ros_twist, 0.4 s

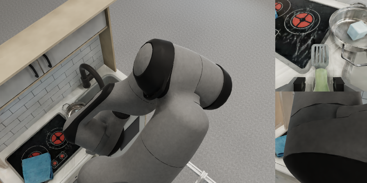R 304 -141 90, 39 22 -89, 48 -88 -1, 37. Camera -82 38 1052, 34 -39 -86, -76 -65 0

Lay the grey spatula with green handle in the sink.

twist: {linear: {x: 0.001, y: 0.001, z: 0.000}, angular: {x: 0.00, y: 0.00, z: 0.00}}
gripper: {position: 0.037}
